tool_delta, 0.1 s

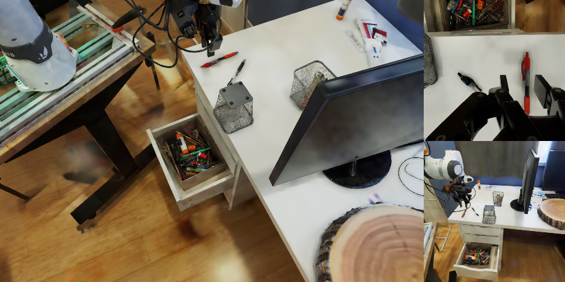R -7 576 602, 1 100 0, -40 1 92, 37. Camera 681, 1 89 46, 100 -1 0

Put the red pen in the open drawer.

R462517494499501496499
